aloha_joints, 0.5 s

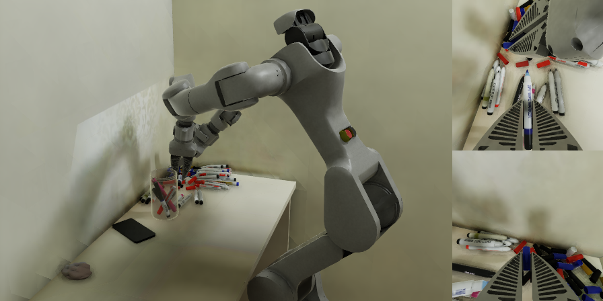R joints 32 -54 -120 -91 88 -11 -9, 669 -180 76, 59 32 -74, 52 -85 6, 15. L joints -17 -4 73 -55 -74 79 20, 561 -96 91, 22 -9 -97, -77 -62 -12, 15. Base. Camera -741 1301 894, 57 -74 -34, -79 -61 0
[-0.305, -0.064, 1.276, -0.958, -1.287, 1.378, 0.350, 0.13, 0.562, -0.946, -2.095, -1.588, 1.533, -0.200, -0.156, 0.12, 0.000, 0.000, 0.000]

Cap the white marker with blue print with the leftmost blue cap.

[-0.186, 0.114, 1.183, -1.207, -2.022, 1.316, 1.067, 0.00, 0.446, -1.026, -2.050, -1.851, 1.600, -0.051, -0.595, 0.00, 0.000, 0.000, 0.000]
